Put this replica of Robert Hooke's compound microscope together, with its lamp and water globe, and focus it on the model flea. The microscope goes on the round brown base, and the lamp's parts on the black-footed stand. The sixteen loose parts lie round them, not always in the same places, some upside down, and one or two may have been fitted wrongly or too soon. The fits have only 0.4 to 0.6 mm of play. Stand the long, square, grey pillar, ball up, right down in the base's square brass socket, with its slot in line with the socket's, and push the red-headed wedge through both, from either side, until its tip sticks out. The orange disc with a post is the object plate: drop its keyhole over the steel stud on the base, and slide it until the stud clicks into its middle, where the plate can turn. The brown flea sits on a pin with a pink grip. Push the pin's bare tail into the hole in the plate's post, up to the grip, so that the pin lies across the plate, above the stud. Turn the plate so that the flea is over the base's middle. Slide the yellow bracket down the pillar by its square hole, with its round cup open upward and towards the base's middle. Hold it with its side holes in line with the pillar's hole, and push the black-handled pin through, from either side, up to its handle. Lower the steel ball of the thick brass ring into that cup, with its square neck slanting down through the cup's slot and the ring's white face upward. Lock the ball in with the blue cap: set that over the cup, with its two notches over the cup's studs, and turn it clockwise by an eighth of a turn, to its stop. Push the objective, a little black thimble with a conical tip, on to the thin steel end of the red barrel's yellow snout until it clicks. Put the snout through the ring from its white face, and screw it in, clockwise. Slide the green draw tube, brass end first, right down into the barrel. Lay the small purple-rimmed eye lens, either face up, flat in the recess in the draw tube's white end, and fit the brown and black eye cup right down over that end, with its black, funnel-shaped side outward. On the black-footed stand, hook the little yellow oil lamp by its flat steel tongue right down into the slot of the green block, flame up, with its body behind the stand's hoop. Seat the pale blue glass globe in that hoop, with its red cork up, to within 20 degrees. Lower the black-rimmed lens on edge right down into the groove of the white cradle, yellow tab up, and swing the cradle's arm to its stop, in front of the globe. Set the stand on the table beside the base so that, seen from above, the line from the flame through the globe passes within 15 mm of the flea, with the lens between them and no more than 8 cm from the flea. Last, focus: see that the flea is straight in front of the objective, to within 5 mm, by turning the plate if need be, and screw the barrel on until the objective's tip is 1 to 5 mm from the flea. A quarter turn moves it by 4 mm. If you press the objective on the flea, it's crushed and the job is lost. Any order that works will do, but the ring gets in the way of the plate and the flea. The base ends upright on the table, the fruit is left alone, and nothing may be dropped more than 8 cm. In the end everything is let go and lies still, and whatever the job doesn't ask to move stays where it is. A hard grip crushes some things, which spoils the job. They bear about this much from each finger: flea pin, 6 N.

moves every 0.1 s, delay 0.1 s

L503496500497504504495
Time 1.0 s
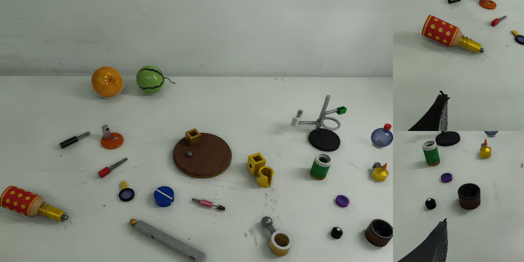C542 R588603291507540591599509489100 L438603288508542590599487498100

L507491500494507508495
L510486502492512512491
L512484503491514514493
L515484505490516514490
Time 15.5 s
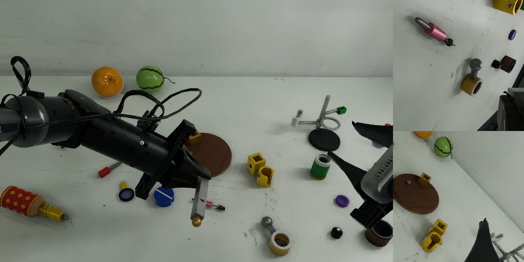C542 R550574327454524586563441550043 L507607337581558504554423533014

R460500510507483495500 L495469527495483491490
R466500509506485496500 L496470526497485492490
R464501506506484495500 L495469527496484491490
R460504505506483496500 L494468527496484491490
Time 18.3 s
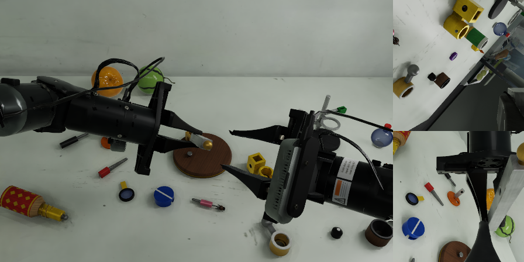C542 R515583331418520553523426564043 L503596349586546521524427564014

hold
R497500501
R494500502499501499500
R489500505
R487501508499503499500
R486504512499503500500
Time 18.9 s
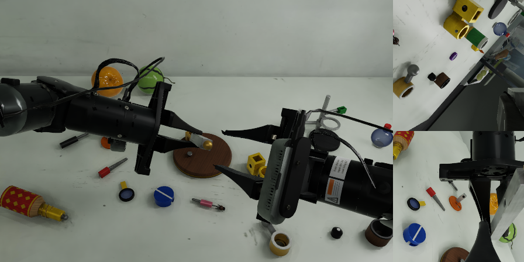C542 R512582331417520552522426564043 L503596349586546521524427564014

R488505513499503500500
R490505513499503499500
R492504511499503499500
R494503510
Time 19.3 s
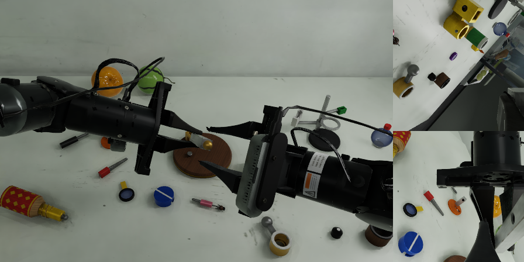C542 R507584334417520553522426563043 L503596349586546521524427564014

R495503509
R496503508
R496503508
R496503508
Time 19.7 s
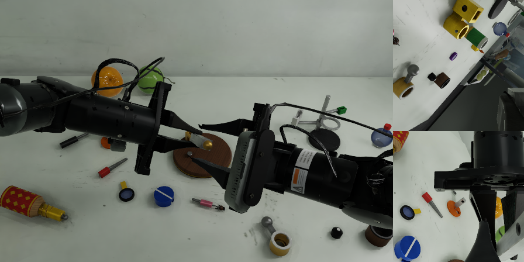C542 R504584335418520553523426563043 L503596349586546521524427564014

R498503507
R500502505
R502502503
R502502503
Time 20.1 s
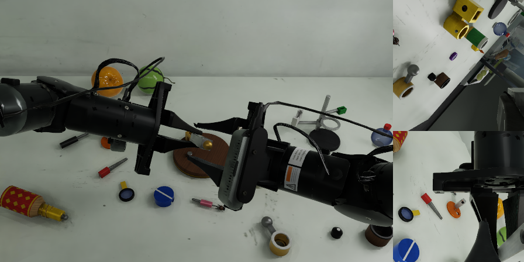C542 R503584337418520553523426563043 L503596349586546521524427564014

R502502503
R502502503
R502501503
R501500502
hold
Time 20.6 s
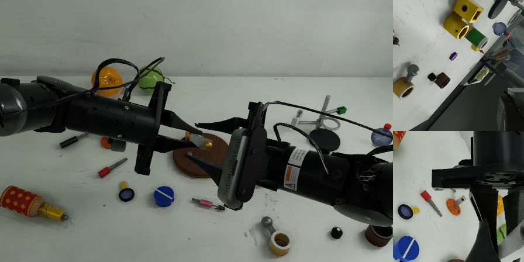C542 R503585337419521554523426563043 L503596349586546521524427564014

hold
hold
hold
R500500500500500501460
R500500500500500501460
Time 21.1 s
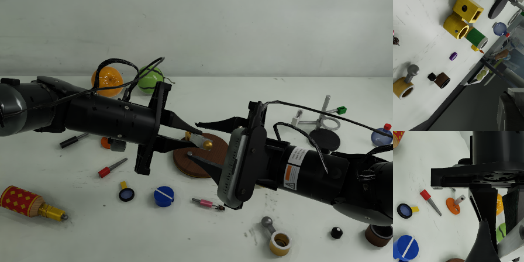C542 R503585337419521554523426563036 L503596349586546521524427564014

R500500499500500500471
R500501499500499500487
R500500499500499500487
R500500499500499500487
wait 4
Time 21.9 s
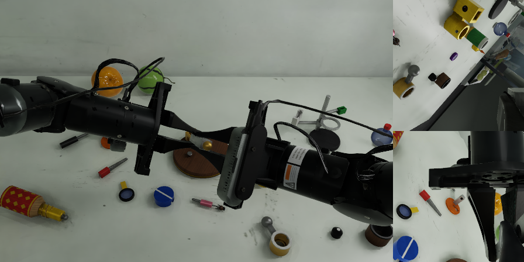C542 R503585338419521555524427564014 L503596349586546521524427564014

L501500500500500500514
L501500500500500500513
L500500500500500500511
hold
